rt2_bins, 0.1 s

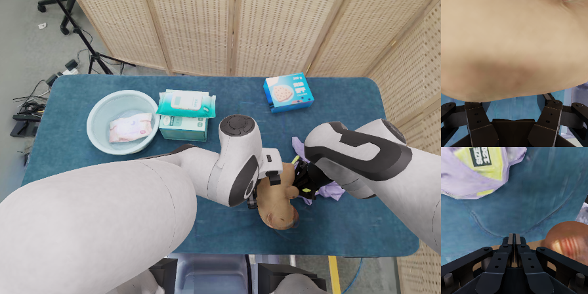R 319 -223 111, -21 42 -88, -98 -6 21, 1. L 293 -94 125, -23 -20 -95, -96 -10 25, 60. Camera 155 -3 853, 37 1 -93, 5 -100 0

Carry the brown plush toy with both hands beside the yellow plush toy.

0 129 139 128 128 128 126 255 129 139 128 128 128 126 75
